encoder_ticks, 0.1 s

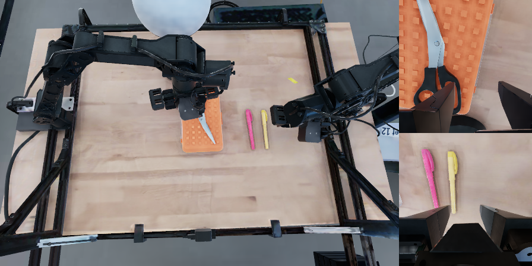R joints 21 62 34 -49 4 -70, -55 -269 77, -1 24 -97, 1 -97 -24, 44. L joints 0 126 114 -81 0 79, -3 41 129, 0 3 -100, -20 98 3, 41. Camera -306 12 809, 30 -2 -95, -3 -100 1
2282,2753,2433,1491,2095,1247,44,2046,3476,3350,1132,2044,2945,41

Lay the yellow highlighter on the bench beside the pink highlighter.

2310,2743,2464,1412,2087,1276,45,2039,3341,3175,1170,2045,2939,42
